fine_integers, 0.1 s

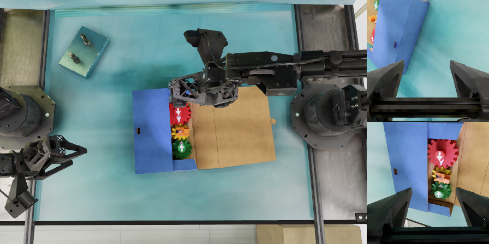R 4 -50 198, -2 34 -94, 7 -94 -34, 61. L -131 247 158, 5 -61 -79, -40 71 -58, 64. Camera -160 -29 823, 18 0 -98, 0 -100 0
390,-4996,19771,-27925,-1003,177,6122,-13074,24673,15752,6125,-28335,9841,6365

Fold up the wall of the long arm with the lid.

179,-4197,20769,-27738,-995,195,6056,-13228,24644,15914,6092,-28316,9840,6380
